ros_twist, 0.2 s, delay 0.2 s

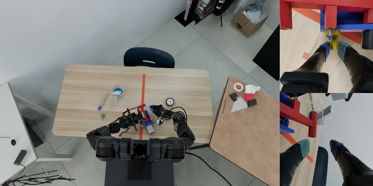R 289 -71 125, 36 93 -12, 14 7 99, 34. L 239 31 46, 38 -38 -84, -89 -40 -22, 11. Camera -41 -6 1324, 35 1 -94, 2 -100 -1

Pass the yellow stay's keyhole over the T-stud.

right_twist: {linear: {x: 0.000, y: 0.000, z: 0.000}, angular: {x: 0.00, y: 0.00, z: 0.00}}
right_gripper: {position: 0.034}
left_twist: {linear: {x: -0.001, y: 0.004, z: 0.003}, angular: {x: -0.23, y: 0.51, z: 0.03}}
left_gripper: {position: 0.000}
